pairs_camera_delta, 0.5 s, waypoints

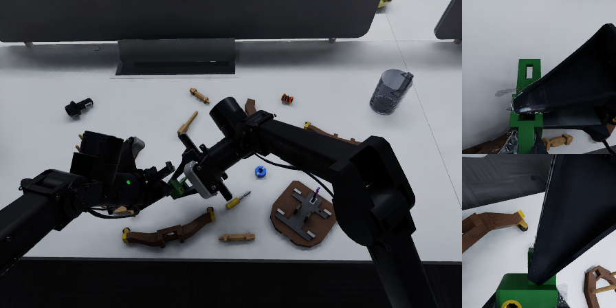R -113 70 695, -81 56 15, -58 -80 -17, 35. L -131 75 666, 50 10 86, 78 -49 -39, 10. Camera 707, -3 -54 -84

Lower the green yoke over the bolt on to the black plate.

R: position x=+0 y=+1 z=-1 rotation rx=+0.0 ry=-0.1 rz=+0.0 grip=+17 | L: position x=+0 y=-2 z=+0 rotation rx=+0.5 ry=+0.0 rz=+0.0 grip=-10
